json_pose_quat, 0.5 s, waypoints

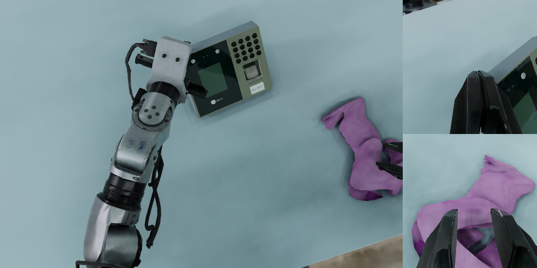R 185 -320 63, 54 58 -61, 72 -69 -2, 29. L 449 -34 118, 75 -51 -41, -57 -82 -1, 0. Camera 168 18 847, 18 -5 -98, -27 -96 0
{"right": {"position": [0.185, -0.320, 0.063], "rotation": [0.183, -0.826, -0.348, -0.405], "gripper": 0.029}, "left": {"position": [0.449, -0.034, 0.118], "rotation": [0.157, 0.803, -0.251, 0.518], "gripper": 0.000}}

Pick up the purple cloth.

{"right": {"position": [0.192, -0.317, 0.024], "rotation": [0.183, -0.825, -0.395, -0.361]}, "left": {"position": [0.445, -0.033, 0.105], "rotation": [0.155, 0.813, -0.253, 0.501]}}
